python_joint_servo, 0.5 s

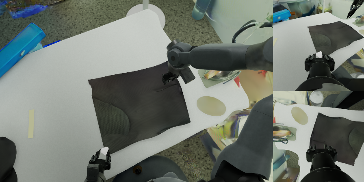R joints -127 -43 56 100 -33 38 -28, 431 -329 118, 2 3 -100, -5 100 2, 41. L joints 15 -27 85 -135 -77 8 -54, 283 95 65, 52 -32 -79, -52 -86 1, 36. Camera 159 -12 1159, 28 -14 -95, -45 -89 0
right.servo_j([-2.212, -0.752, 0.980, 1.747, -0.576, 0.666, -0.481])
right.gripper.move(0.041)
left.servo_j([0.260, -0.464, 1.480, -2.363, -1.351, 0.141, -0.935])
left.gripper.move(0.036)

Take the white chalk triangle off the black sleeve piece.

right.servo_j([-2.372, -1.013, 1.022, 1.480, -1.163, 0.744, 0.099])
right.gripper.move(0.040)
left.servo_j([0.367, -0.181, 1.588, -2.354, -1.148, -0.067, -0.818])
left.gripper.move(0.026)
